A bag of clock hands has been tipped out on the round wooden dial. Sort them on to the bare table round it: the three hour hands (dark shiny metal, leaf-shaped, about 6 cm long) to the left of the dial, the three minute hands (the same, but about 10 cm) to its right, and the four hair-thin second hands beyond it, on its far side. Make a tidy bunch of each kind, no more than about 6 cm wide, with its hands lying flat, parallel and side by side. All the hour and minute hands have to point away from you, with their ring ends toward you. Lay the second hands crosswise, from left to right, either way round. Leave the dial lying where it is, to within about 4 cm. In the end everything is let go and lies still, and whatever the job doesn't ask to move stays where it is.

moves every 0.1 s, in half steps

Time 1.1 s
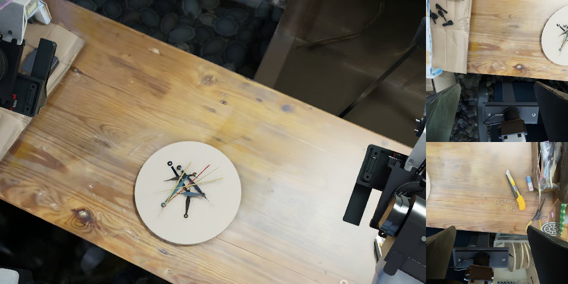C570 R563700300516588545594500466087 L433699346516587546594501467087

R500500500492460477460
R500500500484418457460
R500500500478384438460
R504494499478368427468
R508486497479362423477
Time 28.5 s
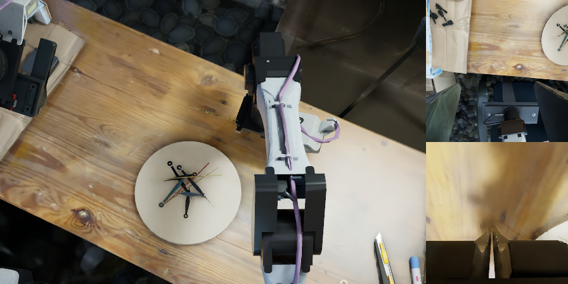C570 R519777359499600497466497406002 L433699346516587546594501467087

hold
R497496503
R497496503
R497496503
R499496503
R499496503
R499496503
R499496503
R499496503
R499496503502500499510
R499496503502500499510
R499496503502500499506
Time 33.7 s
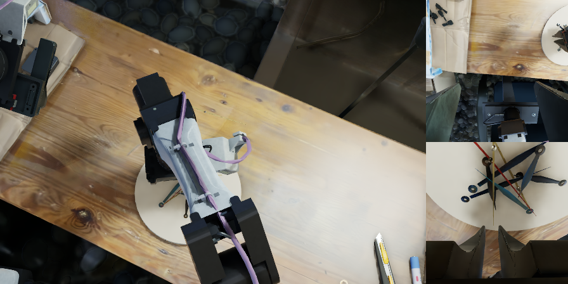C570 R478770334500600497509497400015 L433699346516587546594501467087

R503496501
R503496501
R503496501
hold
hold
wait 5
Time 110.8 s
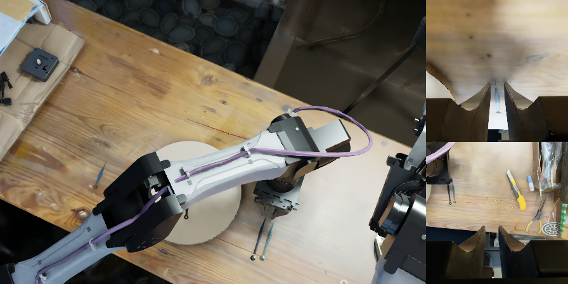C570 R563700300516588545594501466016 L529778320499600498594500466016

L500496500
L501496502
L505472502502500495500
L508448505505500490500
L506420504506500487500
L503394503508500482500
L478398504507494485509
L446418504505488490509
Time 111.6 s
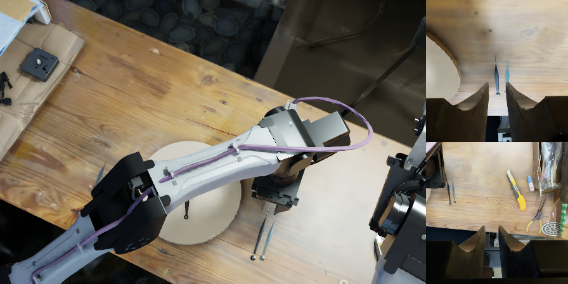C570 R563700300516588545594501466016 L527766320504600501594496466022

L422454501499484498505
L410484505497482503500
L405496507498480505500
L408496503497480503500
L409494501499480503500
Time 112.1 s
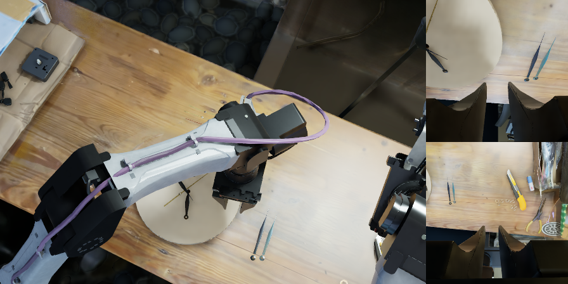C570 R563700300516588545594501466016 L510764320502600500597498477025

L409498501498480501500
L409502501499480503500
L411510507497476503500
L414516510497476503500
L427516509499478503500
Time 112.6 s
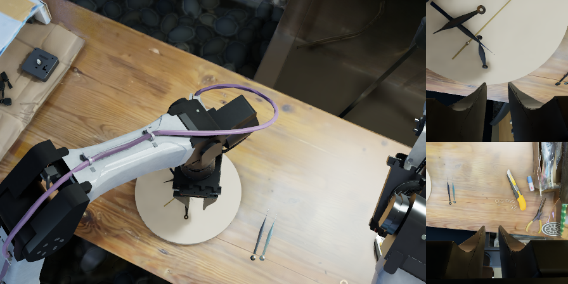C570 R563700300516588545594501466016 L494766322500600499600500491025

L452526502499486503500
L476532498500492500500
L486528497
L484526491
L488528490499500503500
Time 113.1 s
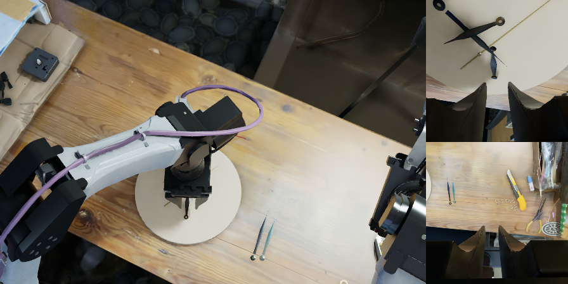C570 R563700300516588545594501466016 L492770323502600500600498495025

L485528488
L487528488
L486530486496500506500
L486532484496502506500
L486536484496502506500
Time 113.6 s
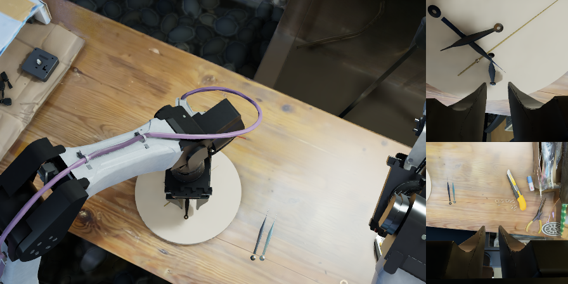C570 R563700300516588545594501466016 L492772323503600501600497495025

L483538483495502508500
L483534483495502508500
L483528483495502508500
L484524485496502506500
L484522486496500506500
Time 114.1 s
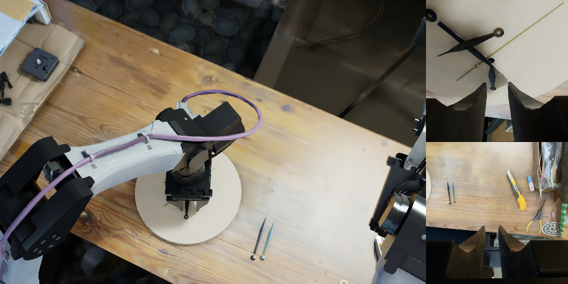C570 R563700300516588545594501466016 L492774323503600501600497495025

L484520485496500506500
L484520485496502506500
L487516488496500506500
L494510494
L496508495
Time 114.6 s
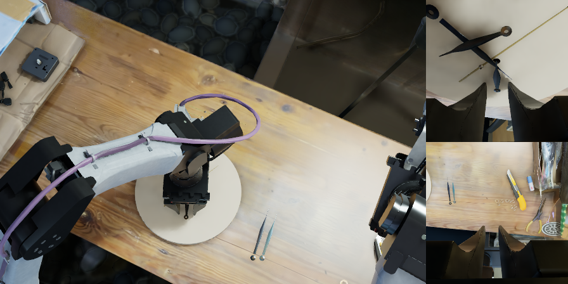C570 R563700300516588545594501466016 L491776321501600499600499495025

L496508495
L496508495
L496508495
L496506495
L496506495
L497506497
L497506497
L497506497
L497506497
L496506495499500503481
L496506495499500503481
L493506498499502503490
L490506502
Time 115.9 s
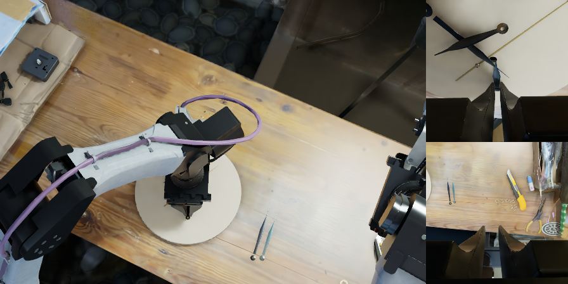C570 R563700300516588545594501466016 L491776321502600499600498495006

L490506502
L490506502
L495492504502500499506
L498478507507500495500
L499466509508500493500
L498454507509500490500
L502442510511516490500
L507432512514532486500
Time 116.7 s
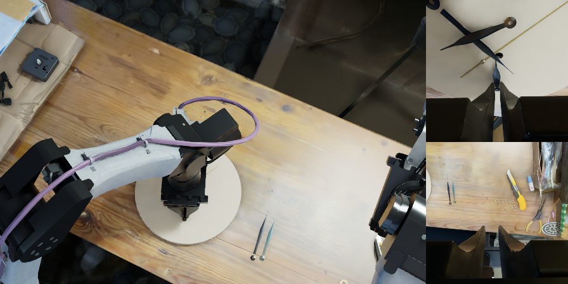C570 R563700300516588545594501466016 L489775320501600499600499493006

L512434515514530486500
L517440517514522484500
L519448519512512485500
L519448519512508485500
L519448519512506485500
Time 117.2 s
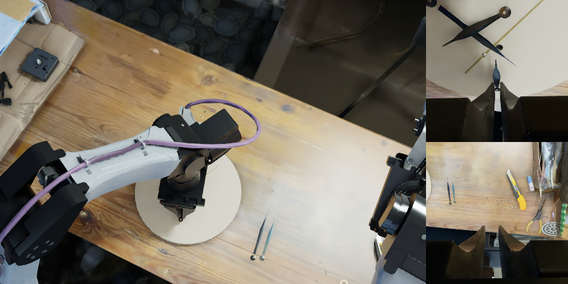C570 R563700300516588545594501466016 L489773319501600499599499483006

L520448520512506485500
L521454518512504485500
L519468517509502488500
L510484509504500494500
L504496505
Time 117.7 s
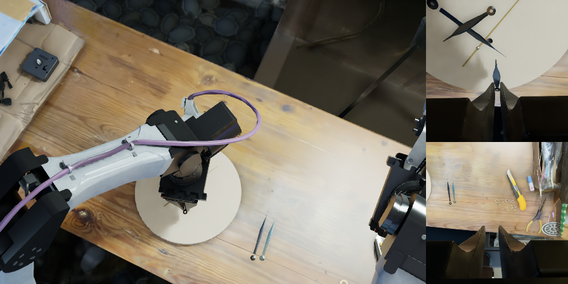C570 R563700300516588545594501466016 L491767321507600504598494481006

hold
hold
L472498512498502501500
L444498522497506503500
L422498526498508505500
L406506521494510506500
